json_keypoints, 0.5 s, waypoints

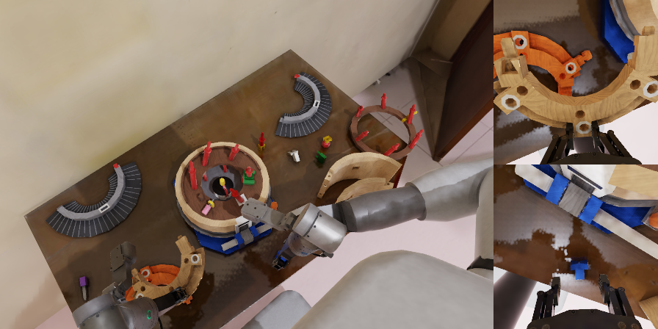R 245 -163 55, 17 7 -98, 33 -95 -1, 50. L 311 88 103, 7 -38 -92, -18 -91 36, 22. Camera 130 48 901, 37 -31 -88, -65 -76 0
{"right": {"points": [224.3, -170.9, 172.5, 233.8, -130.0, 54.8, 256.4, -195.8, 54.3]}, "left": {"points": [302.9, 133.2, 213.7, 306.9, 68.5, 110.5, 314.6, 106.9, 95.3]}}

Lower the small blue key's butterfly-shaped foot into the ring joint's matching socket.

{"right": {"points": [224.0, -170.4, 172.5, 233.4, -130.1, 54.8, 255.7, -194.8, 54.4]}, "left": {"points": [239.4, 162.7, 175.6, 236.5, 141.8, 56.5, 243.5, 170.0, 55.0]}}
